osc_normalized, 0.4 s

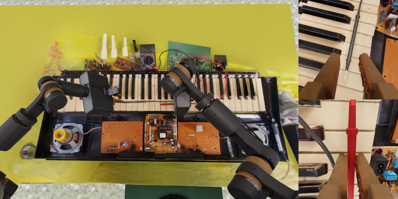R 448 12 69, 0 0 -100, -100 -3 0, 6. L 454 232 104, 16 -63 -76, -97 -24 0, 17. Camera 122 111 935, 37 1 -93, 1 -100 -1

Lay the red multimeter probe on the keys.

[0.010, -0.006, -0.015, 0.000, 0.000, 0.000, 1.00, 0.000, 0.000, 0.000, 0.000, 0.000, 0.000, 0.56]
